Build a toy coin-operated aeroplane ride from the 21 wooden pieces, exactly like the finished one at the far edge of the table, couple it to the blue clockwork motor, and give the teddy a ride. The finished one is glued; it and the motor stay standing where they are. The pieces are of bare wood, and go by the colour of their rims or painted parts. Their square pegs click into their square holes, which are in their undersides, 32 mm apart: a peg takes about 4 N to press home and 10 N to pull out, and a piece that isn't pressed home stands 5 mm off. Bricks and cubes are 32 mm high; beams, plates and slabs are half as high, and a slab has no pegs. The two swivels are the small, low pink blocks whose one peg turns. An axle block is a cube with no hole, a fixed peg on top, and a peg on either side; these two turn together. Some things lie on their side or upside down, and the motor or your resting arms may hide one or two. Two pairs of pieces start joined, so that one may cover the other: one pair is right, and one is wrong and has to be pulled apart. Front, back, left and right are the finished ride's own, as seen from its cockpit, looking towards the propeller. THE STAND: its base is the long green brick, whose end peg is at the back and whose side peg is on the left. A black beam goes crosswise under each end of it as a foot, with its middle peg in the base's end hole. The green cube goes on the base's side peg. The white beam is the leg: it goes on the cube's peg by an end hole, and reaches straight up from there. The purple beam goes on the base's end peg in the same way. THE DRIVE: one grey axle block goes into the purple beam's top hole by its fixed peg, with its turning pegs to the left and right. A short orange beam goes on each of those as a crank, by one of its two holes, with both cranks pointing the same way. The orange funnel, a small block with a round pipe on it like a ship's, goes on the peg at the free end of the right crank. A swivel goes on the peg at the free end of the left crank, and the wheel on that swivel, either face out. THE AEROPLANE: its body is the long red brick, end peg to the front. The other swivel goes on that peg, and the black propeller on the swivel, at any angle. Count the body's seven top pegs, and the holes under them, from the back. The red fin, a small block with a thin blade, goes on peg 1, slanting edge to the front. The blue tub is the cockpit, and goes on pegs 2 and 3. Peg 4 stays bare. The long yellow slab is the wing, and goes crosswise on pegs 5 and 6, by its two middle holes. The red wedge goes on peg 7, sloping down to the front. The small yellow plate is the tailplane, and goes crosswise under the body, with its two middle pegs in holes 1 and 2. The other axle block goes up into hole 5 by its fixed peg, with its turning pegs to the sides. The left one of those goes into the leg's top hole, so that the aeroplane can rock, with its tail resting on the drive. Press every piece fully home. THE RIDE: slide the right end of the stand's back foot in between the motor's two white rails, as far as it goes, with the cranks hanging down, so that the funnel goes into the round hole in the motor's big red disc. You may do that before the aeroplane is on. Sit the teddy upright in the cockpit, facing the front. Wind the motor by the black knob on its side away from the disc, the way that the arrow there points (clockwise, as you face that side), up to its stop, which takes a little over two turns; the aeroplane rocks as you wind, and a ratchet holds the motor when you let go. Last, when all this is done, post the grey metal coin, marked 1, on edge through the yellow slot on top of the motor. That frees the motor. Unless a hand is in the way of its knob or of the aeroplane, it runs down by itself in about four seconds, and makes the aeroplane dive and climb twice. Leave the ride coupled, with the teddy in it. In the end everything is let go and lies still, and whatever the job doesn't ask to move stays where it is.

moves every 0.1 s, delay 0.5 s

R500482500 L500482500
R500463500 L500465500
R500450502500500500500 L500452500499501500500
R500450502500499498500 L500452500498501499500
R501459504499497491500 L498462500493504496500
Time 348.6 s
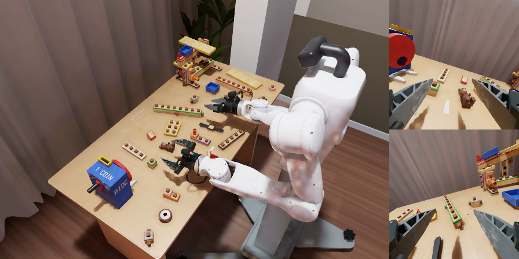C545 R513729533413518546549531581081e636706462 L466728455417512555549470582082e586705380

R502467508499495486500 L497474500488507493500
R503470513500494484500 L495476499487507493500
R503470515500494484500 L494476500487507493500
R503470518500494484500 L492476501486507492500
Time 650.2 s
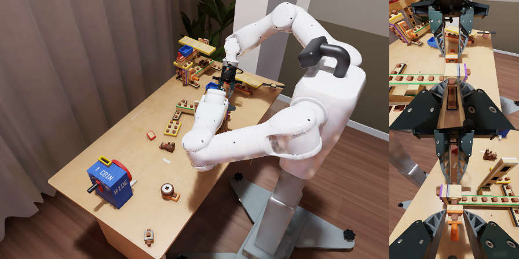C545 R534730536484583447404500528030e592623537 L529729522520571568596500472013e501667402

R499499497
R500499497
R500500497
R500500497
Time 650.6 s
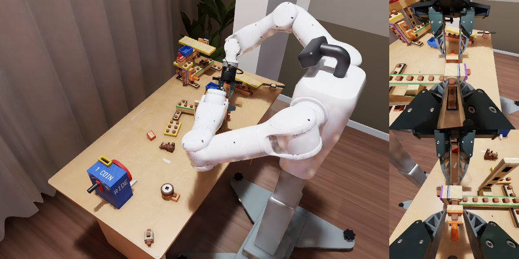C545 R534730536484583447404500528030e593623538 L529729522520571568596500472013e501667402

R500500498
R500500498
R500500498
R500500498
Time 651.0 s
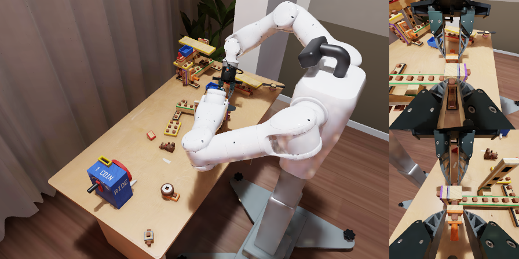C545 R534729536484583447404500529030e593623538 L529729522520571568596500472013e501667402

R500500498
R500500498
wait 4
R499500498
R499500497
R498500495
R498501494
R498501494
R498501495
R498501494
R498501493
R498501493
R498501493
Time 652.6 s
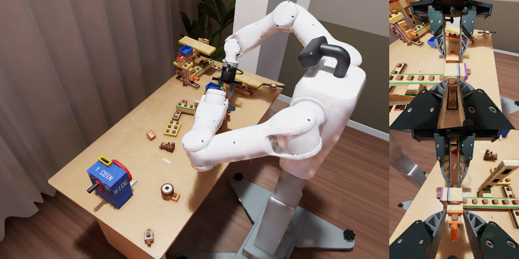C545 R533729534484583447404500529030e593622537 L529730522520571568596501472013e501667402

R499501493
R499501493
R499501493
R499501493
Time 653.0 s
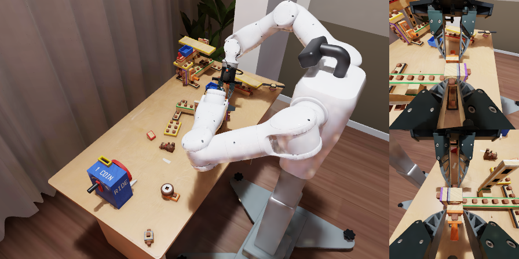C545 R533729534484584448404500529030e593622537 L529730522519571568596501472013e501667402

R499501493
R499501493
R499501493
R499501493
R499501493
R499501493
R499501493
R500501498
R502500501
R502500502
R502500505
R502500507
R503501509
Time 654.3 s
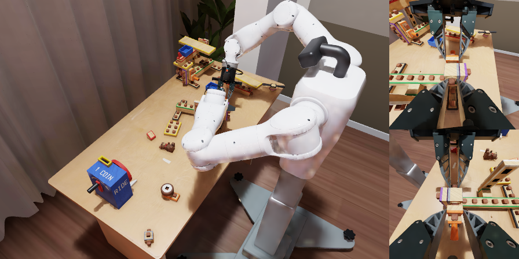C545 R533729534484584448404500529030e593622537 L529730522519571568596501472013e501667402

R503501511
R503501510
R501500507
R501500504
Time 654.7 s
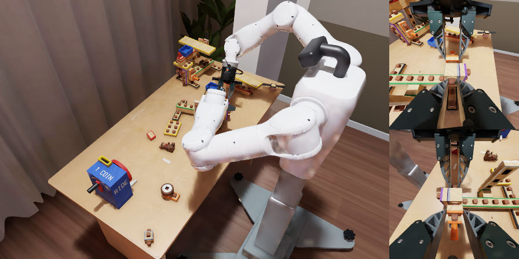C545 R533729534484583446404500528030e593622538 L529729522520571568596501472013e501667402

R501500503
R501500504
R500500504
R500500503
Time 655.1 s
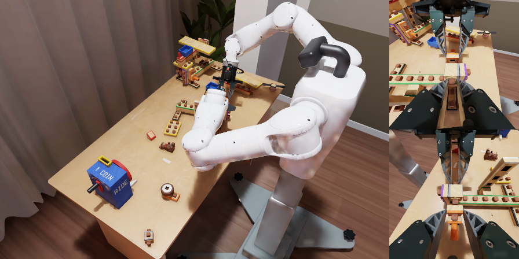C545 R534729536484583446404500528030e593624538 L529729522520571568596501472013e501667402

hold
hold
R502500505
R503500508
R502500506
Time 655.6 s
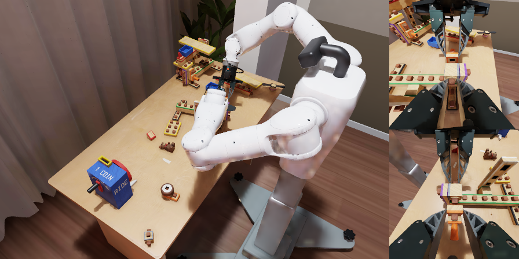C545 R534729537484583446404500529030e593624538 L529729522520571568596501472013e501667402

hold
hold
hold
R498500498495500502490
R498501495491500503490
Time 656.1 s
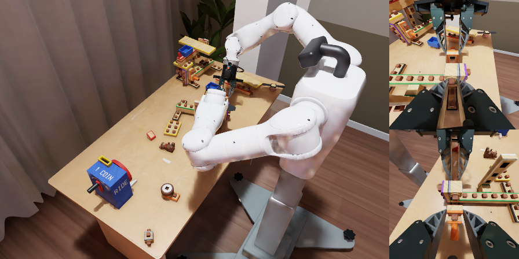C545 R535729539484583447404500529030e593624538 L529729522520571568596501472013e501667402

R498503495490501503490
R498503495489500503490
R498503496493500502490
R499504497
R499501496
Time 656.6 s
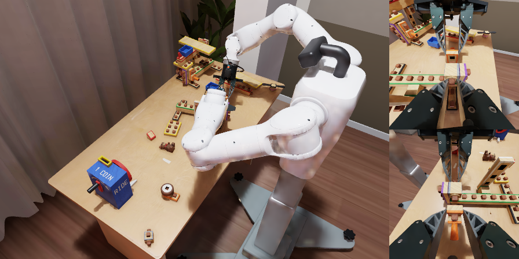C545 R535729538483580443404500528030e593626539 L529729522520571568596501472013e501667402

R498499497
R498499498
R498500498
R499500497e505500502
